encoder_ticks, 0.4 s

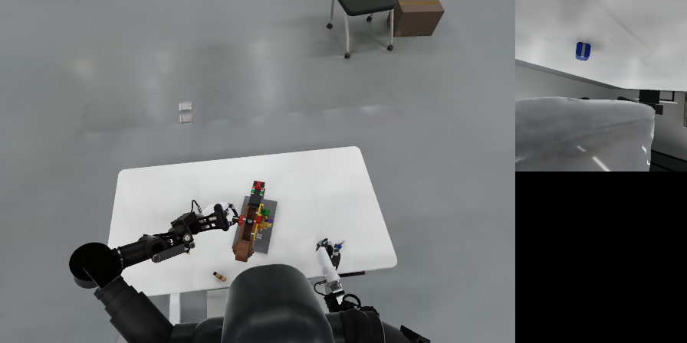R joints -17 -31 41 95 137 20 -44, 314 -296 74, 67 -59 -44, 61 78 -12, 33, tips -58 131 185, -66 181 196, -55 135 143, -77 133 138, -98 136 136. L joints -97 45 19 -110 30 11 24, 388 71 216, -21 -62 -76, 96 -27 -5, 19, tips 24 137 190, 30 175 202, 30 137 150, 52 135 148, 72 138 148. Camera 2 -7 1229, 50 -1 -87, -6 -100 -2
1860,1690,2514,3134,3604,2271,1544,33,-58,131,185,-66,181,196,-55,135,143,-77,133,138,-98,136,136,943,2562,2265,792,2384,2178,2322,19,24,137,190,30,175,202,30,137,150,52,135,148,72,138,148

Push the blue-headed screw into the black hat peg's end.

1781,1792,2658,3141,3698,2200,1594,31,-58,132,184,-66,181,196,-55,135,143,-77,133,138,-98,136,136,943,2562,2265,792,2384,2178,2322,0,24,136,191,30,175,202,30,137,150,52,135,148,72,138,148
